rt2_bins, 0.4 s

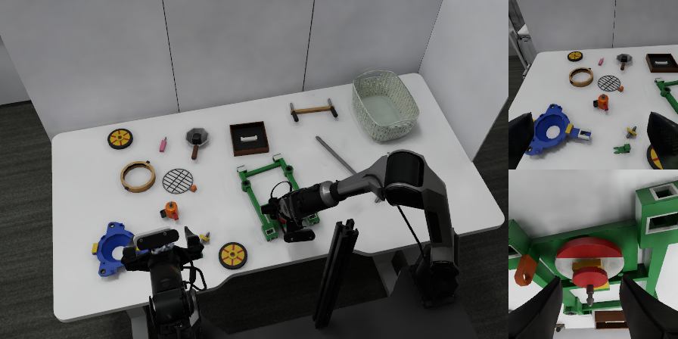R 258 -6 46, 49 -3 -87, 6 100 0, 50. L 116 309 264, 89 4 -45, 2 -100 -6, 100. Camera -433 230 1231, 57 -12 -81, -21 -98 0

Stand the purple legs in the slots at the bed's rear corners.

0 122 128 138 128 128 128 127 128 128 128 128 128 128 0
